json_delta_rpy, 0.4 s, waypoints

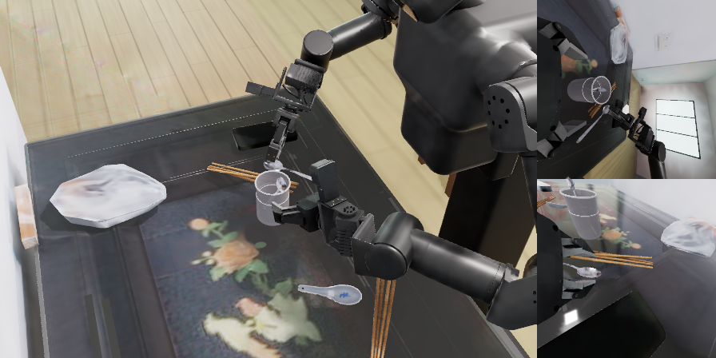R 261 -287 34, 50 36 -78, -40 -71 -58, 48. L 307 -46 127, 22 -93 -31, -97 -23 0, 107. Camera 666 810 1033, -25 -69 -68, -94 34 0

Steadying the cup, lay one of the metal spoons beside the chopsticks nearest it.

{"right": {"position": {"x": -9.0, "y": -6.9, "z": 48.9}, "rotation": {"roll": 0.0, "pitch": 0.0, "yaw": 0.1}}, "left": {"position": {"x": 0.0, "y": -0.1, "z": 0.0}}}
